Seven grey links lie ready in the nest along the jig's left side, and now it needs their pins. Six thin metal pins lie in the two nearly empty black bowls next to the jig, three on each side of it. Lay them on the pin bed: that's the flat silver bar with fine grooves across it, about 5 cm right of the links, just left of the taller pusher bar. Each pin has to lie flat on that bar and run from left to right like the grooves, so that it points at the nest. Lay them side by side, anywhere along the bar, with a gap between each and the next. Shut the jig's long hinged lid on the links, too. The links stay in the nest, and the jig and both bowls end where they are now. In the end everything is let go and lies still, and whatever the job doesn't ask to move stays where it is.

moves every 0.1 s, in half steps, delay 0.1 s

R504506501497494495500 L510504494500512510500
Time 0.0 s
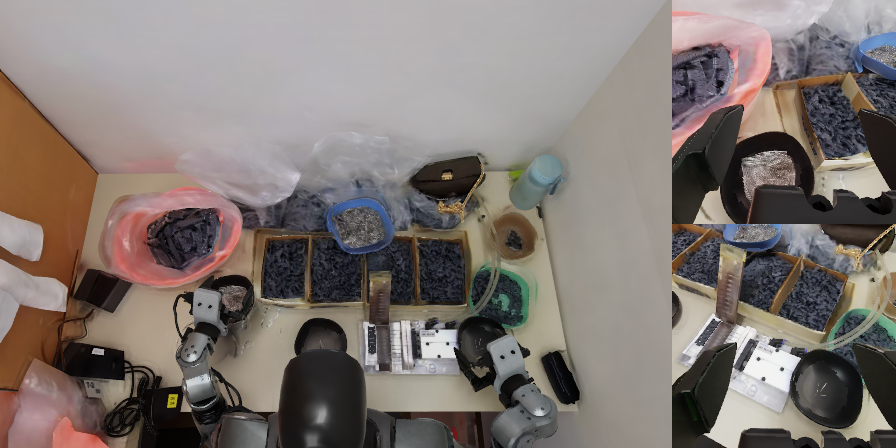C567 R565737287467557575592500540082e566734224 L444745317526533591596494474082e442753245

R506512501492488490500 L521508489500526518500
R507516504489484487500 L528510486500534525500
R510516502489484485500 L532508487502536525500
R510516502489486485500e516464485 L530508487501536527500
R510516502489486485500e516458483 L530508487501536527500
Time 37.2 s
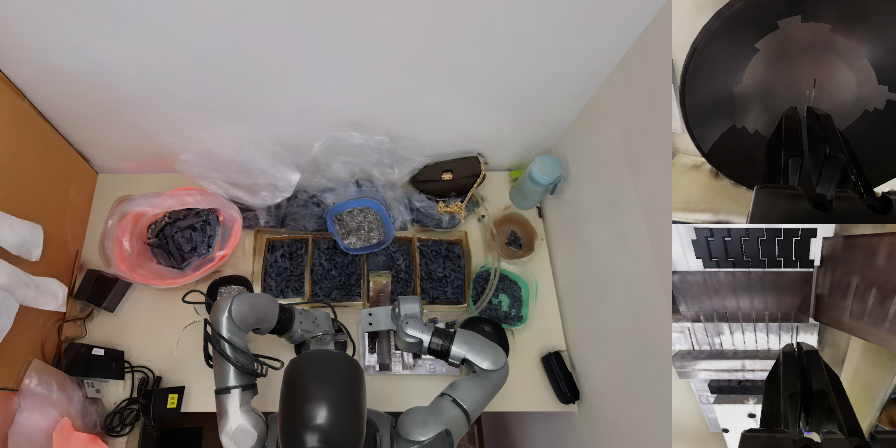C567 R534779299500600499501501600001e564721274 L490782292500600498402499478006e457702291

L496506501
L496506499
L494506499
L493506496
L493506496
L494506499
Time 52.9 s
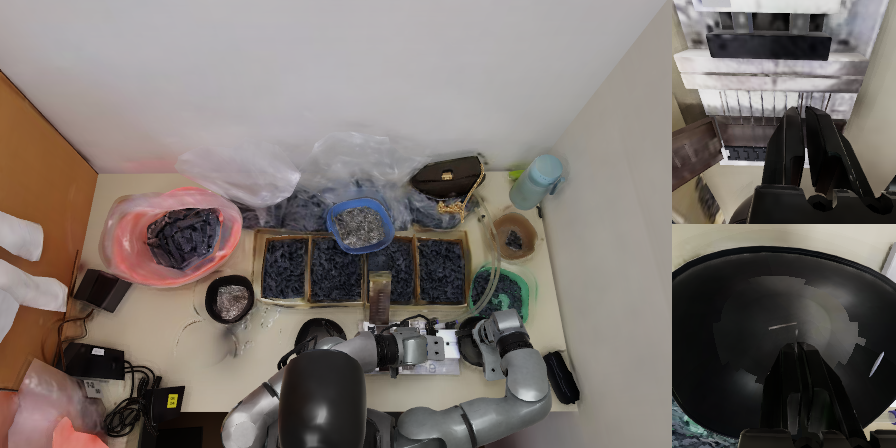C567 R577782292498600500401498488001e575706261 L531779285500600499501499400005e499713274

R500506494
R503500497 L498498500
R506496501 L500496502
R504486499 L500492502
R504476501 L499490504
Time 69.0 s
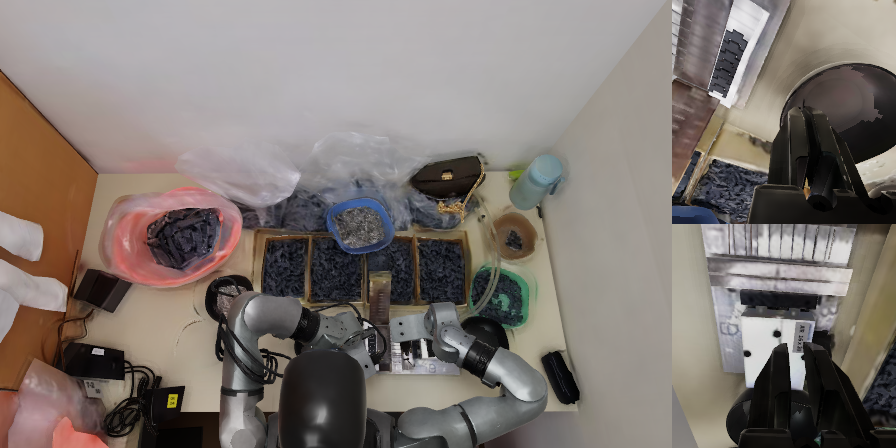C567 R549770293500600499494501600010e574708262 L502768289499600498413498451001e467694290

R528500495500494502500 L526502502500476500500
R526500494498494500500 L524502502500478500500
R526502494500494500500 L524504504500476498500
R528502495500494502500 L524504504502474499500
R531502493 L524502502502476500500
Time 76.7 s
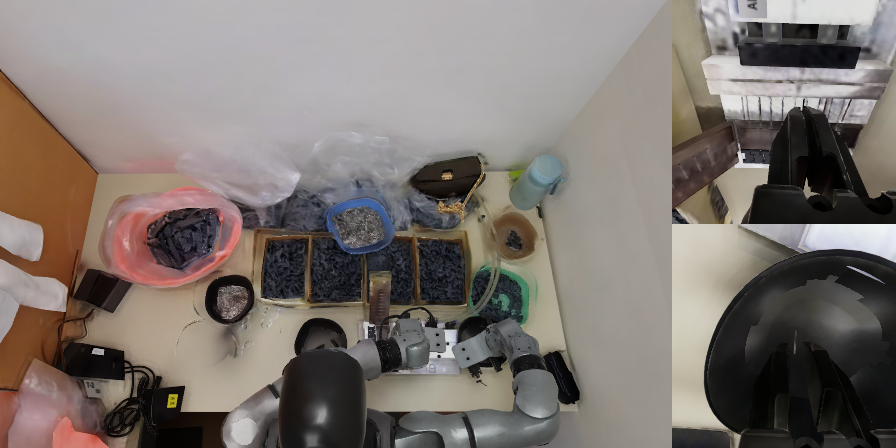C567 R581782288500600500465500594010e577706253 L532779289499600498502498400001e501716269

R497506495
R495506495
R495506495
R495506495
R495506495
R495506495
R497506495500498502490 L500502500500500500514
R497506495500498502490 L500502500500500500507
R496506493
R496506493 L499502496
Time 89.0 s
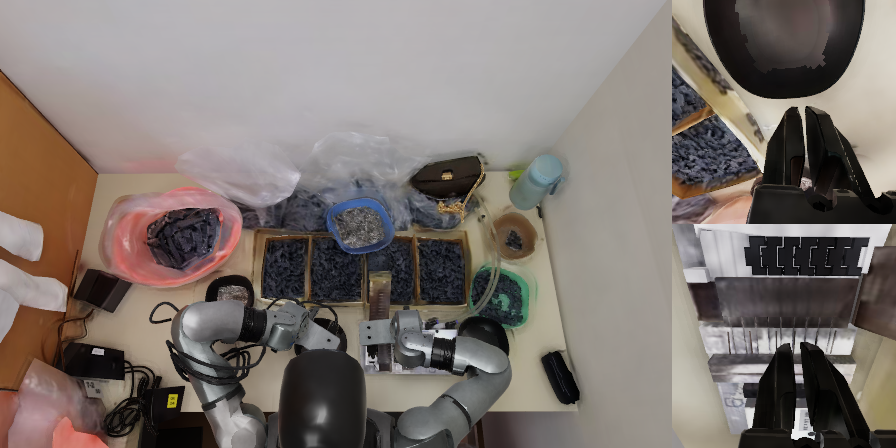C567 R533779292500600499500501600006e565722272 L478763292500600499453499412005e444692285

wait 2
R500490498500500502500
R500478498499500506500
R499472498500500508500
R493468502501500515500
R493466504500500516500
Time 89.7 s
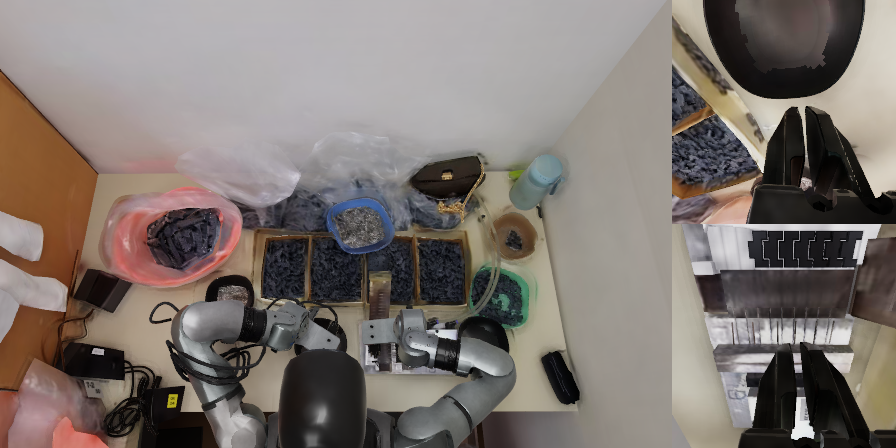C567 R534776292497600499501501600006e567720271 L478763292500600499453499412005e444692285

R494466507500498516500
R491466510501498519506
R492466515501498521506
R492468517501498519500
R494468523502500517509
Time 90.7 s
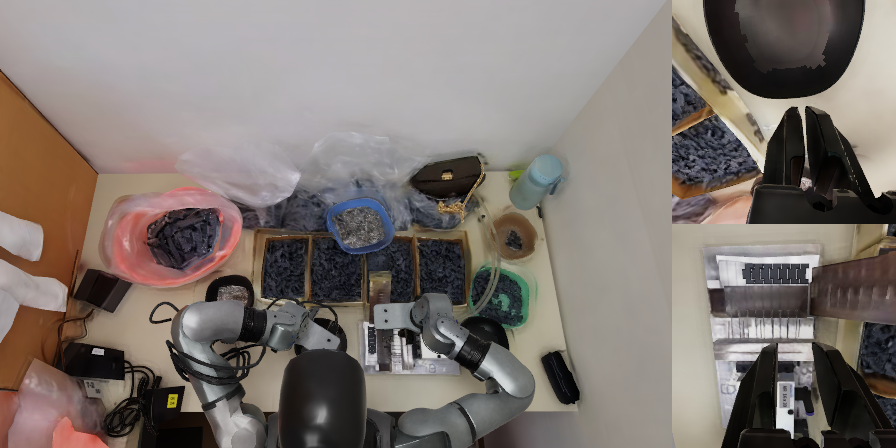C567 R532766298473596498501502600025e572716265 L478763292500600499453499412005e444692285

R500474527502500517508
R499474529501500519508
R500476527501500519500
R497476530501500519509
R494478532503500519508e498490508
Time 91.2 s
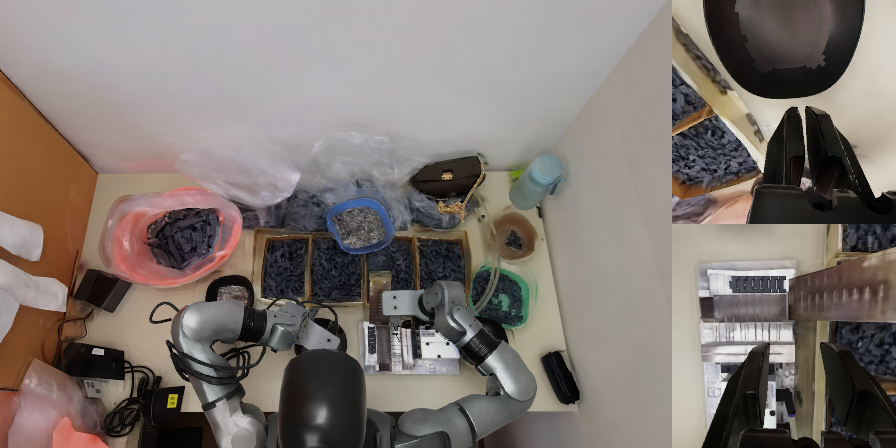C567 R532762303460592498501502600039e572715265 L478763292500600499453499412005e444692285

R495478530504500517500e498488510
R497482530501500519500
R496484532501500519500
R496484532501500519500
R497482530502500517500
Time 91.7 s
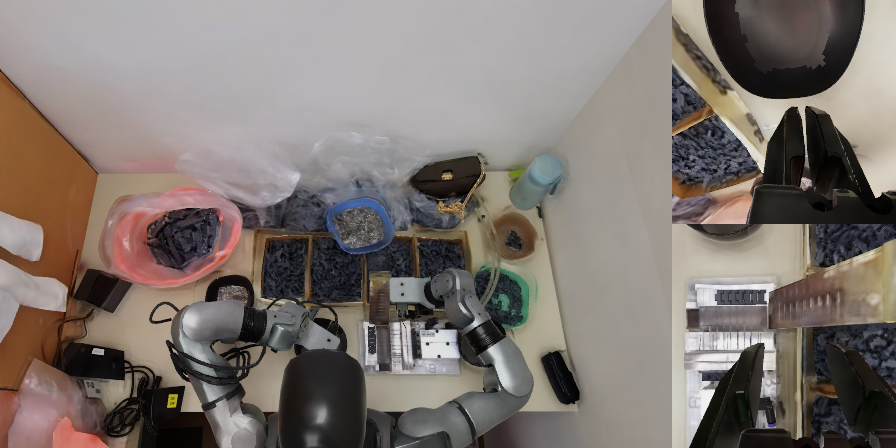C567 R532760309450586498501503600042e571716266 L478763292500600499453499412005e444692285

R497480530504500517500
R497480530504500516500
R497482528505500514500e492490515
R496482526503500513500e492488515
R497486520501500513500
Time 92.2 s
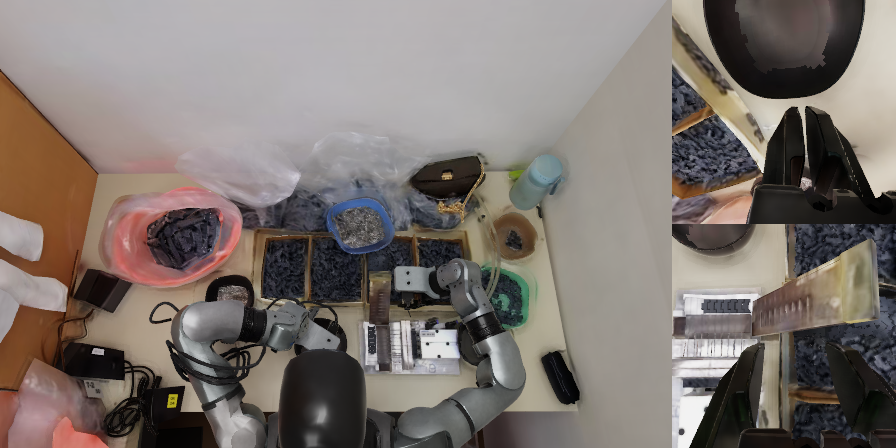C567 R532759314442581499501502600042e569717269 L478763292500600499453499412005e444692285

R498488518501500513500
R496486517503500511500
R496484517504500509500
R496482517504500509500
R496482517504500509500
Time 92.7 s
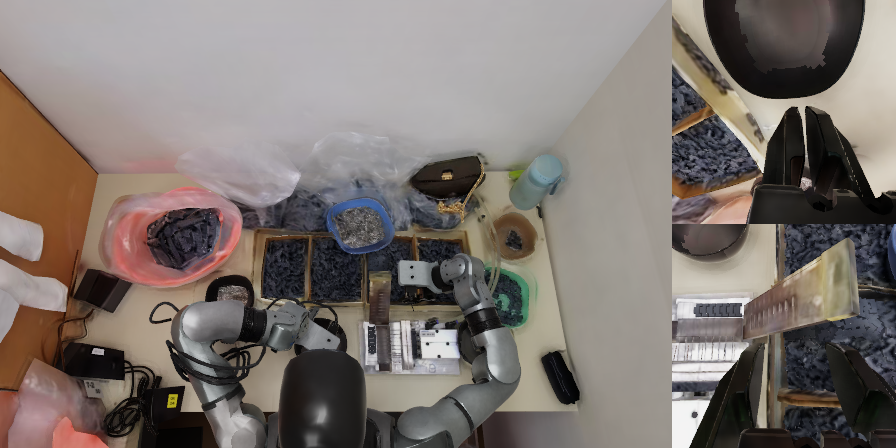C567 R532760317437578498501503600042e567717271 L478763292500600499453499412005e444692285

R496482516504500509500e495486511
R494480515504500509500e495484511
R495484513502500509500
R497488514502500509500
R496486516504500509500
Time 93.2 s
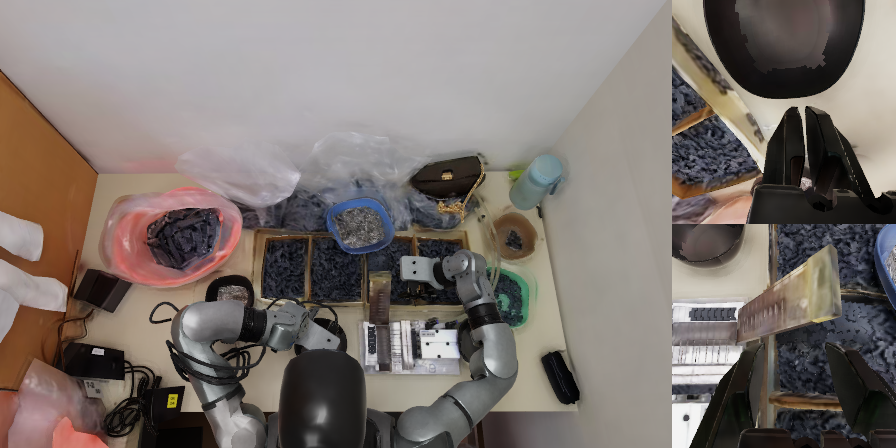C567 R532759319434575499501503600042e566717273 L478763292500600499453499412005e444692285

R496484516504500509500
R494482515504500509500
R494480517504500509500
R496480517504500509500
R496480516504500509500e491486512
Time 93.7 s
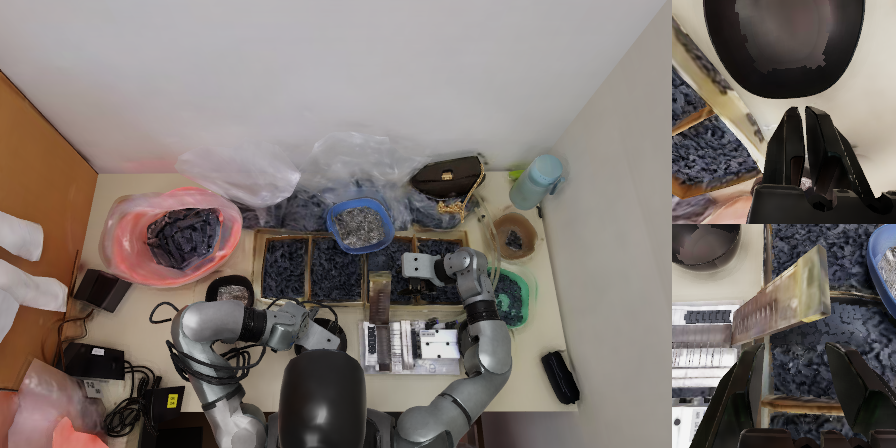C567 R531759321431573498501503600042e564718275 L478763292500600499453499412005e444692285

R497482512504500507500e496484509
R496486507
R497488505
R498484508
R496484507
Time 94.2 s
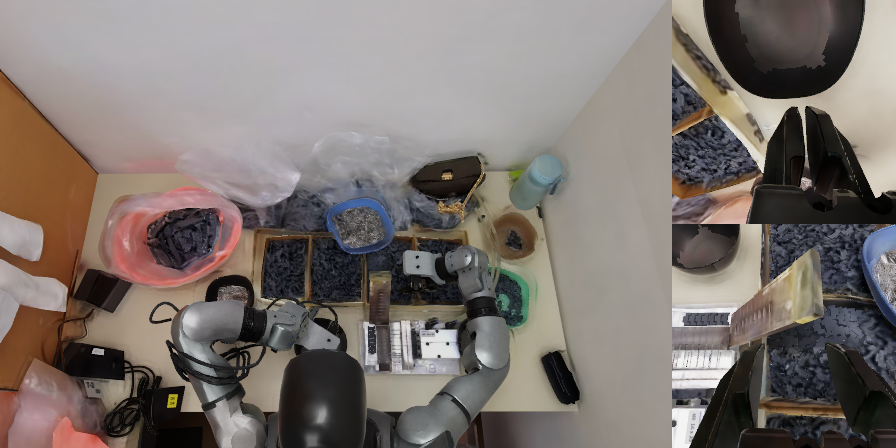C567 R531759322430571498501503600042e563716276 L478763292500600499453499412005e444692285

R499488506
R499492504
R500494502
hold
hold
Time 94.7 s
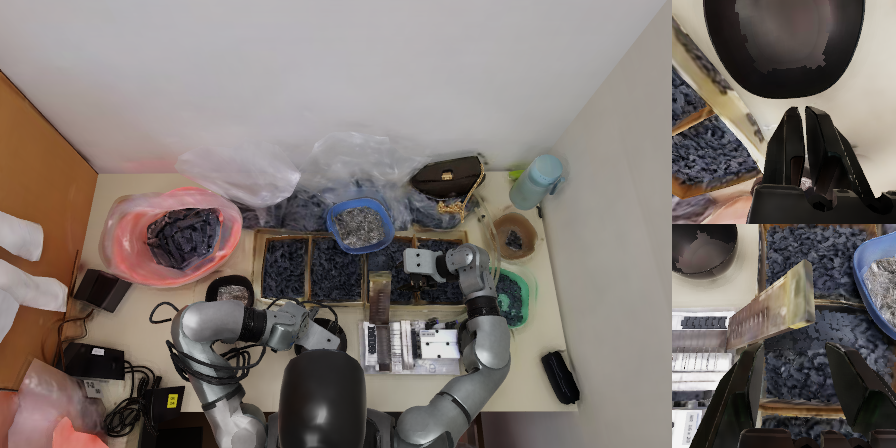C567 R531757322429570500501502600042e563716276 L478763292500600499453499412005e444692285

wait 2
R487504501
R477508501
R471512501
R469514499
R469516499
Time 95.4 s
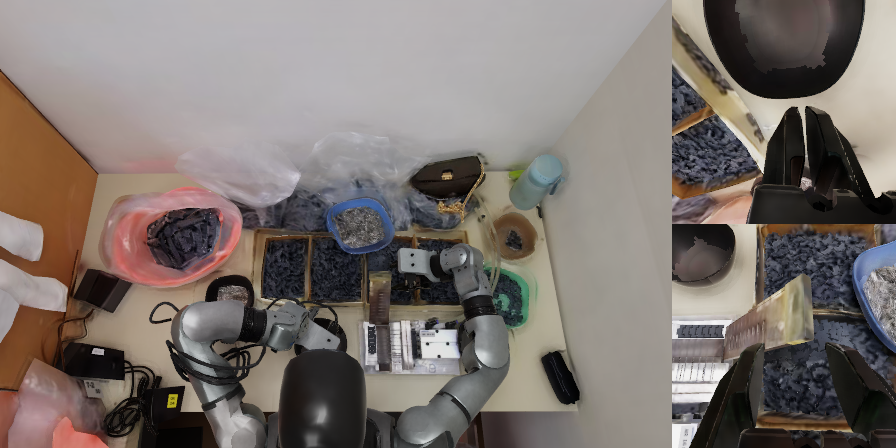C567 R527757323428570500501501600042e563716277 L478763292500600499453499412005e444692285

R474516498
R473514491
R473512485
R479510485
R488500481
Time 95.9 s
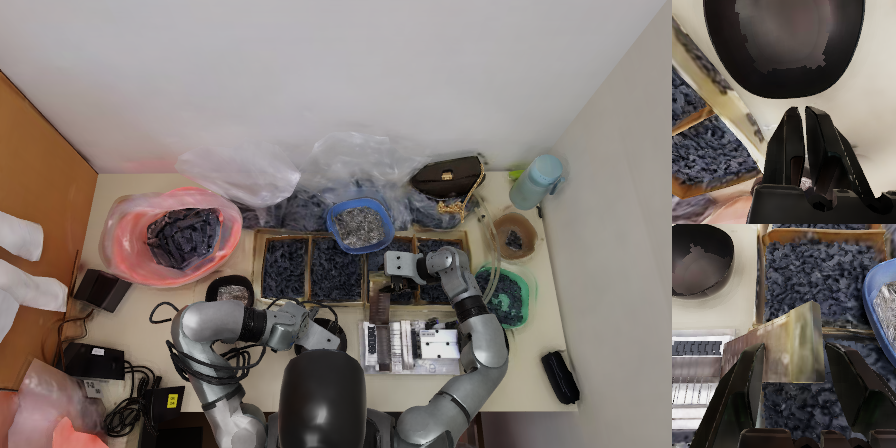C567 R521759322429570500501501600042e563717276 L478763292500600499453499412005e444692285

R493492478
R494490476
R492486473498498500495
R493482471498498500495
R494484474
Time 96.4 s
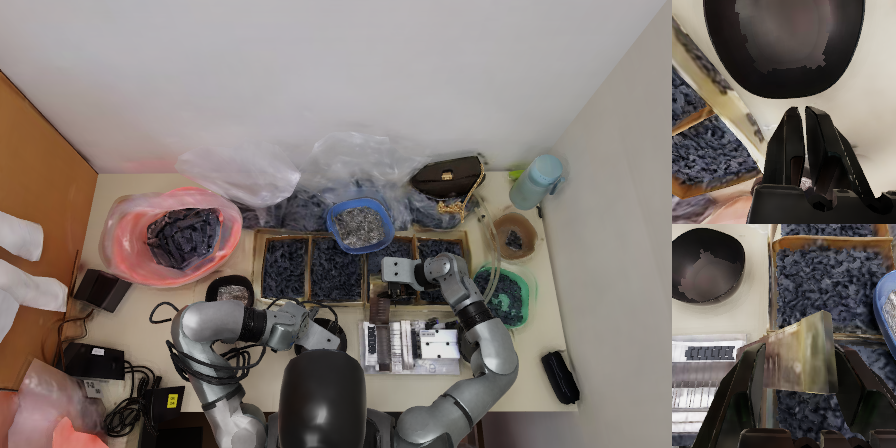C567 R520757318429571501501500600040e566714273 L478763292500600499453499412005e444692285

R495486472
R497486472
R499486473
R497488472500500502492
R497488470500500502492
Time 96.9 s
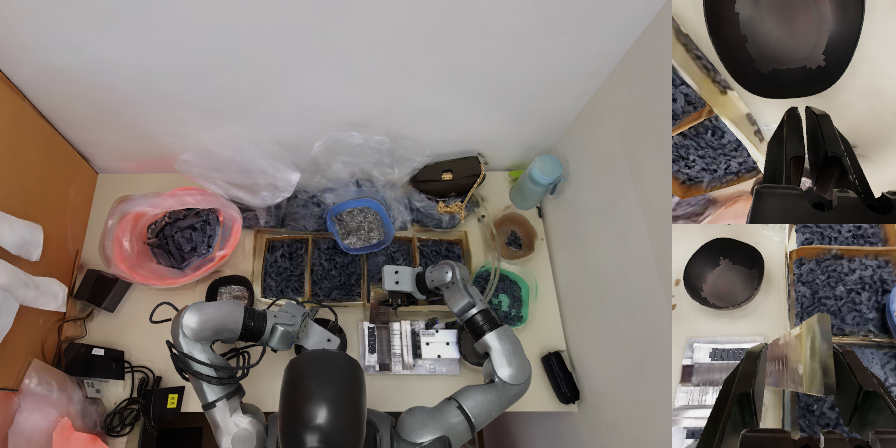C567 R520753312430571500501501600037e570711270 L478763292500600499453499412005e444692285

R497490472
R497492472498498501495
R497492470
R497492472
R497494470
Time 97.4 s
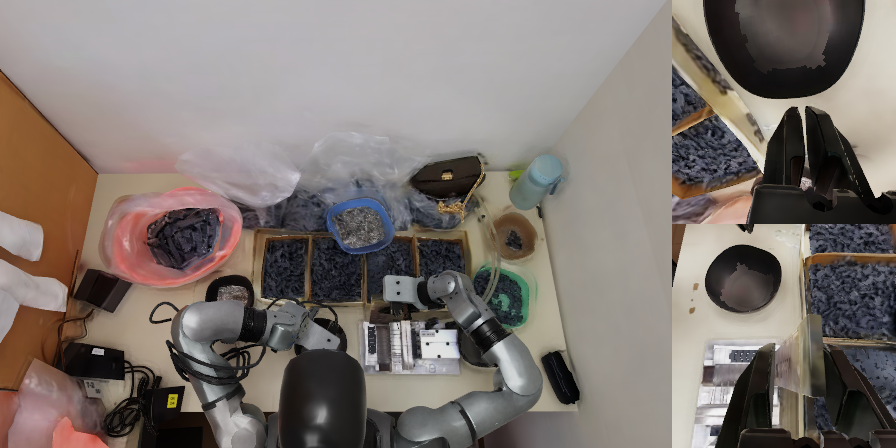C567 R520750306429571499500501600027e573708265 L478763292500600499453499412005e444692285

R498494468
R499496471
R497504472506500501500
R499512473514500501500
R496512476514498501500
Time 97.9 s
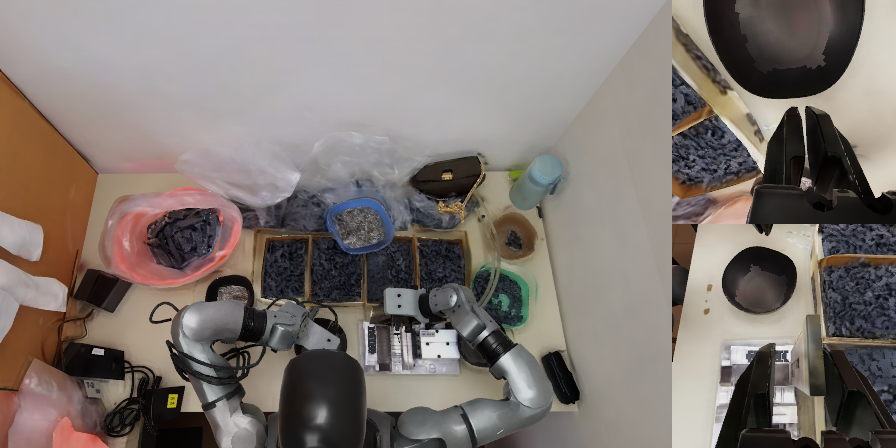C567 R520750300430571501501500600027e575705260 L478763292500600499453499412005e444692285

R494510476516498502500
R496510474516498500500
R499512473515498499500
R496512474514498501500
R497516472514498501500
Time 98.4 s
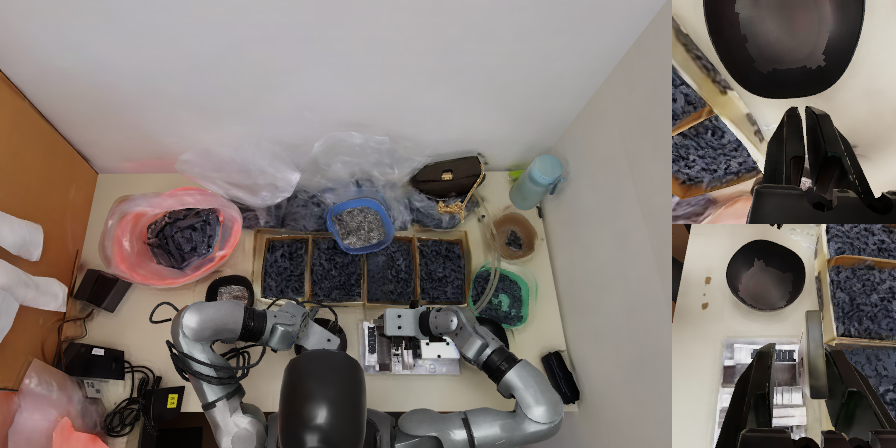C567 R520752295429570509502488599027e576701254 L478763292500600499453499412005e444692285

R499518473512498501500
R497518470514498501509
R499518469516498500509
R499518471515498499505
R497518470514496501506
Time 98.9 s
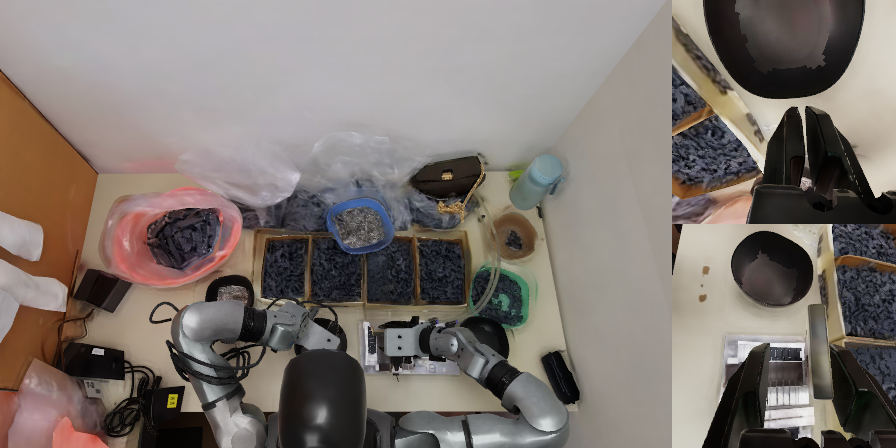C567 R520755290430569518502476597035e577698250 L478763292500600499453499412005e444692285

R498522468514498501506
R499522469512498501500
R498522468513498499509
R499526469515498499509
R499526471513498499500
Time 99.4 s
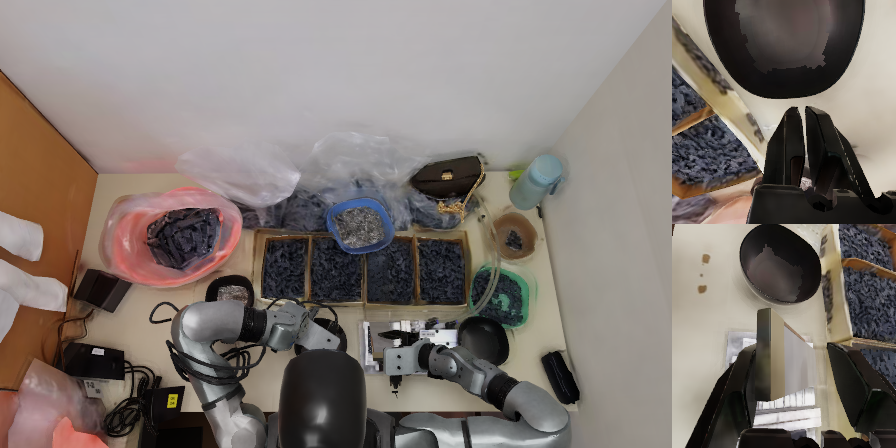C567 R520759286430566527502464593047e577697248 L478763292500600499453499412005e444692285

R499528473508498500508
R499530473504498501508
R500532473
R502534476500500500508
R503536478498500500508
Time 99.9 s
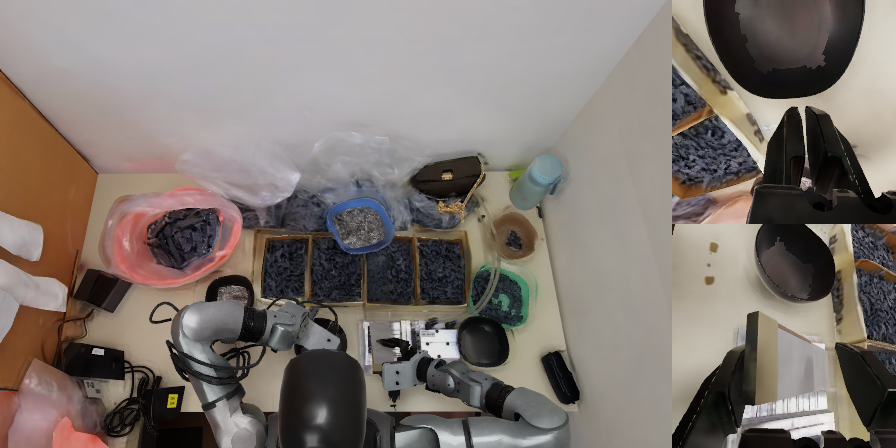C567 R520763282429564530501457591059e577700248 L478763292500600499453499412005e444692285

R503536478
R503536480496500499506
R505538481497502497505
R505536481
R505538481
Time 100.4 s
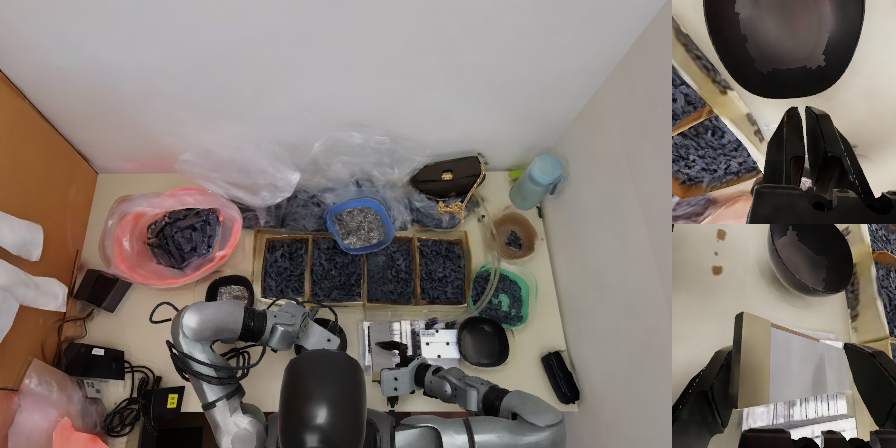C567 R519770280429563531501457590069e578705248 L478763292500600499453499412005e444692285

R504540483
R504532483
R504526483
R503524478
R502520474
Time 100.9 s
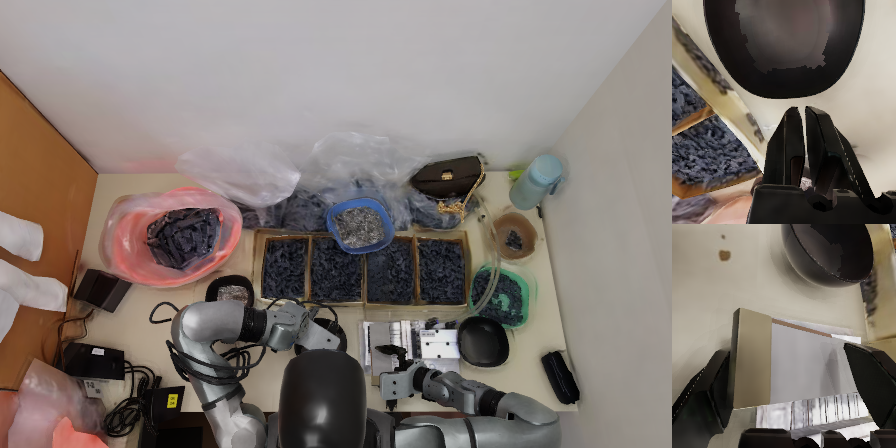C567 R520775279430564531501457590070e578709248 L478763292500600499453499412005e444692285

R501512471
R500500465
R498492460
R497482462495498503500
R494476466495498503500
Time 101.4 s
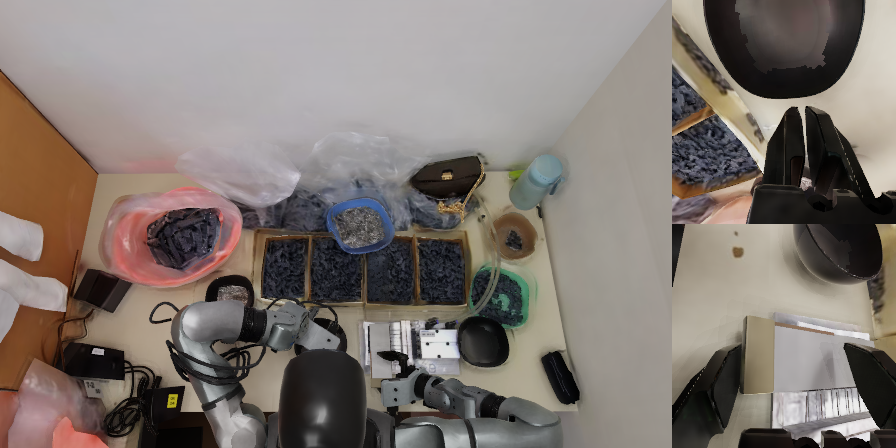C567 R521775276431565532501456590070e578708247 L478763292500600499453499412005e444692285

R493476469495498503500
R497476481489500503508
R502480492483500504508
R506478500479500503505
R501486494483500504500
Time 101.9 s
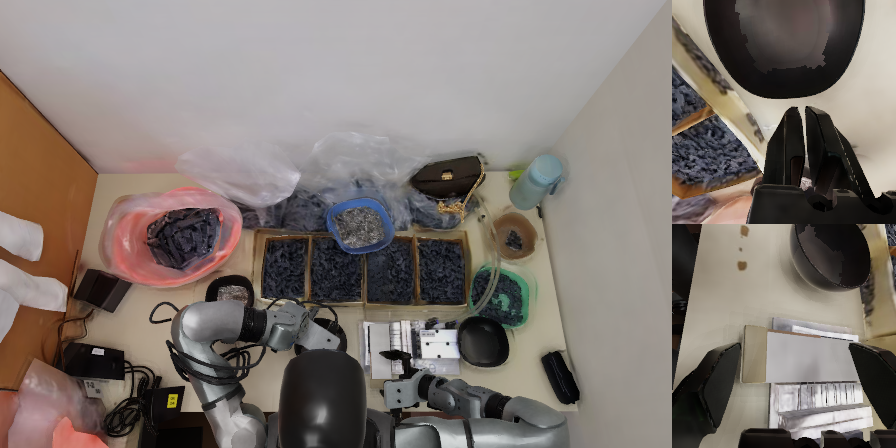C567 R522769275430566529500459591077e578701246 L478763292500600499453499412005e444692285

R507488496483500502500
R509486498483500502500
R511482505481502501500
R506490500485502502500
R506488500483502502500
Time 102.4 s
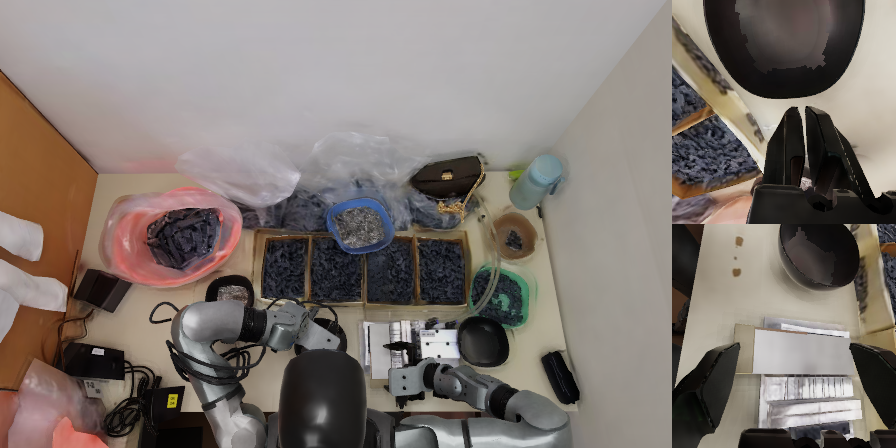C567 R523765277430568523500468595078e577697247 L478763292500600499453499412005e444692285

R512486501481500501500
R515482506481500501500
R510490500485502502500
R503498495491502502500
R502504492494502500500
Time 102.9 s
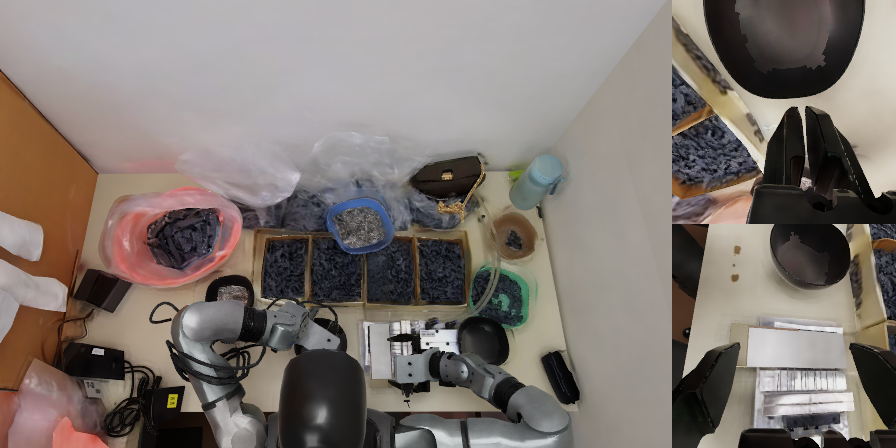C567 R525761280430569517500477597078e576694247 L478763292500600499453499412005e444692285

R502504492
R502504492
R502506490
R502506492
R501504494
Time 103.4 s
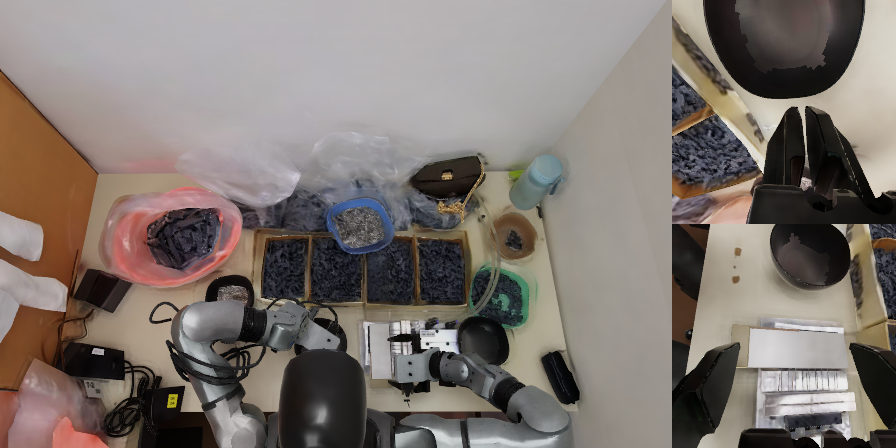C567 R525761279429569516501478598078e576694247 L478763292500600499453499412005e444692285

R501504496
R501502496
hold
hold
hold
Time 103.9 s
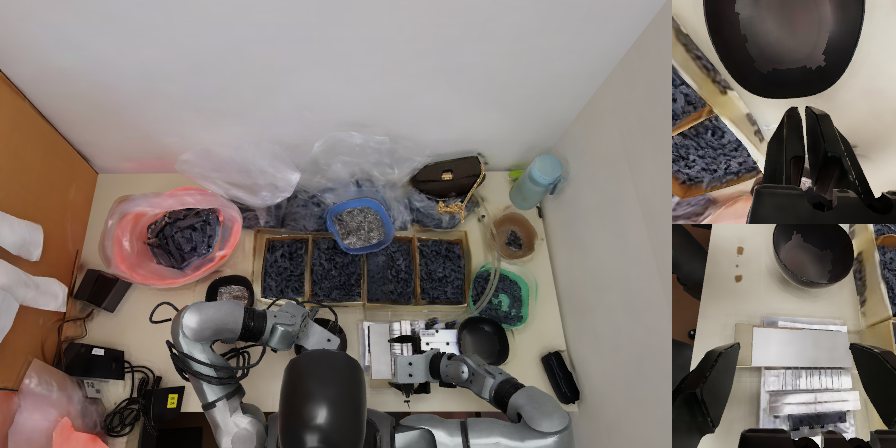C567 R526761279430569516501479598078e576694247 L478763292500600499453499412005e444692285

hold
hold
hold
hold
hold
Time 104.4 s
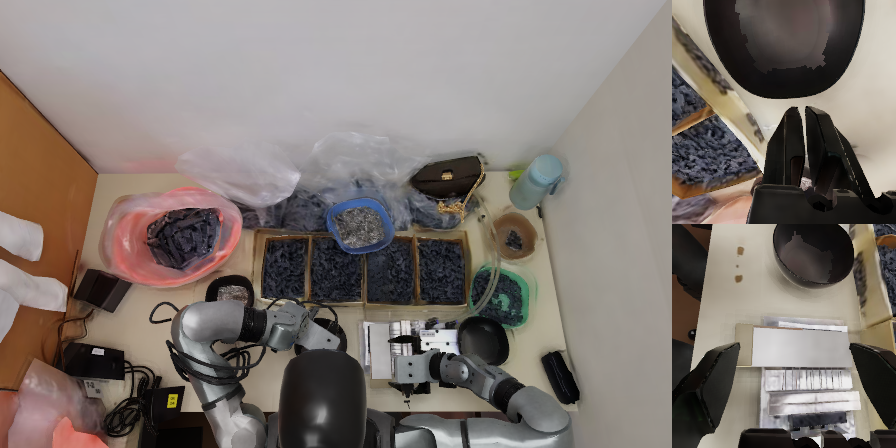C567 R526761279430569516501479598078e576694247 L478763292500600499453499412005e444692285

hold
hold
hold
hold
hold
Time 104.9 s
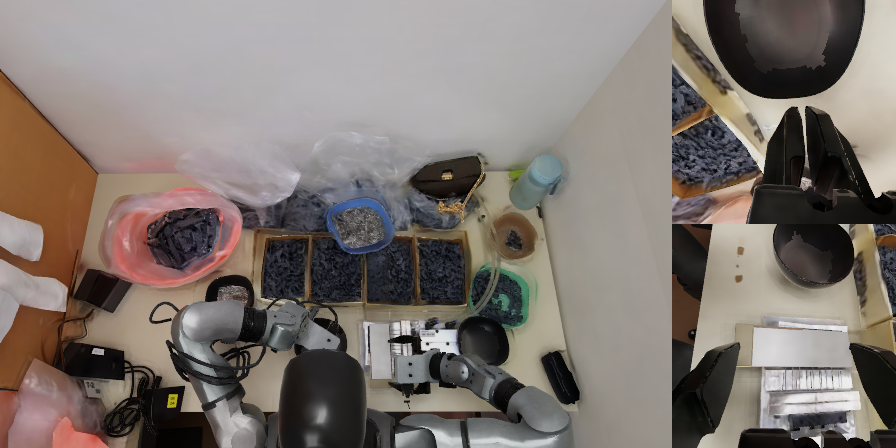C567 R526761279430569516501479598078e576694247 L478763292500600499453499412005e444692285

done
